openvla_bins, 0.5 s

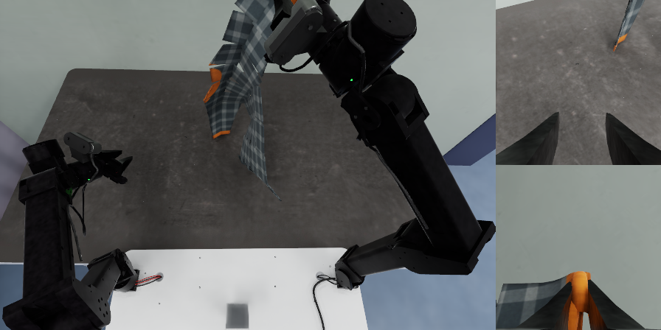R 45 -274 397, -52 -84 18, 61 -51 -61, 12. L -335 -22 733, 41 -34 84, 87 43 -25, 36. Camera 832, 1 -49 -87

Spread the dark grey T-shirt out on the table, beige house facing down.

130 125 114 135 126 131 0 128 128 128 128 128 128 106
